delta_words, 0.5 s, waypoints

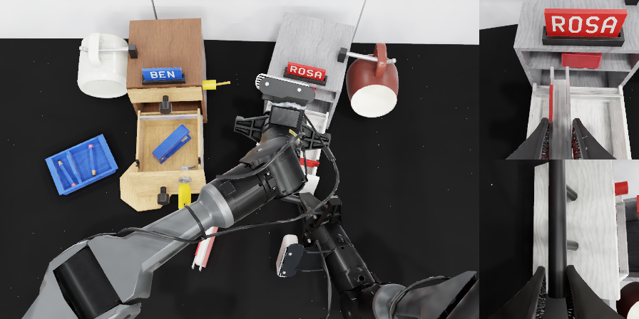R 115 833 282, -31 40 86, 12 -88 46, 13. L 74 734 393, 13 71 70, 98 2 -20, 16. Camera 884, 0 92 40, 100 0 0

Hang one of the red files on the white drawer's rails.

R away 1 tipaway 0 close 13 L right 31 down 4 near 3 cw 1 tipright 1 close 16
